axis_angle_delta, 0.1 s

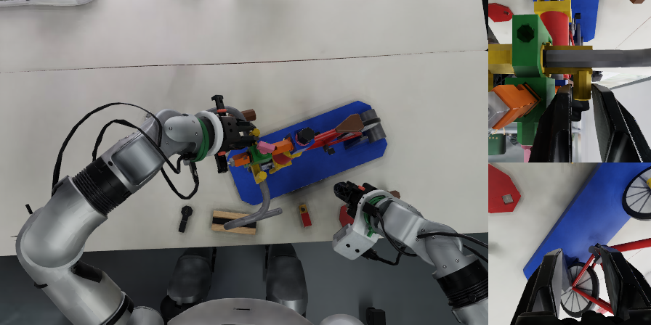R 237 -179 125, 34 26 -90, 36 85 38, 27. L 319 -9 217, 20 -68 -71, 96 29 -1, 12. Camera 176 -7 862, 15 2 -99, 3 -100 -1

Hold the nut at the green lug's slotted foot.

right position: -0.9 -0.6 -2.0; rotation: -0.80 -0.16 0.57 10.4; gripper: 2.8
left position: 0.0 0.0 0.0; rotation: -0.51 0.59 -0.63 0.1; gripper: 0.0
